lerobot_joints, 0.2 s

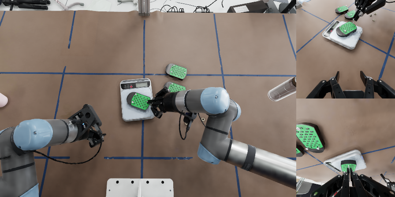R joints 27 -63 88 -33 102 193, 423 -39 84, 23 61 -76, -93 35 1, 6. L joints -18 -102 -109 -124 -92 -24, 319 175 55, 21 -31 -93, -82 -57 0, 71. Camera 192 -21 786, 33 -1 -94, 0 -100 1
{"right_j1.pos": 26.6, "right_j2.pos": -63.1, "right_j3.pos": 88.1, "right_j4.pos": -32.8, "right_j5.pos": 102.4, "right_j6.pos": 193.3, "right_grip.pos": 7, "left_j1.pos": -18.1, "left_j2.pos": -102.0, "left_j3.pos": -108.9, "left_j4.pos": -123.8, "left_j5.pos": -92.1, "left_j6.pos": -24.4, "left_grip.pos": 81}

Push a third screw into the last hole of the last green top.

{"right_j1.pos": 26.5, "right_j2.pos": -63.0, "right_j3.pos": 87.4, "right_j4.pos": -32.2, "right_j5.pos": 102.2, "right_j6.pos": 193.3, "right_grip.pos": 0, "left_j1.pos": -18.1, "left_j2.pos": -102.0, "left_j3.pos": -108.9, "left_j4.pos": -123.8, "left_j5.pos": -92.1, "left_j6.pos": -24.4, "left_grip.pos": 81}
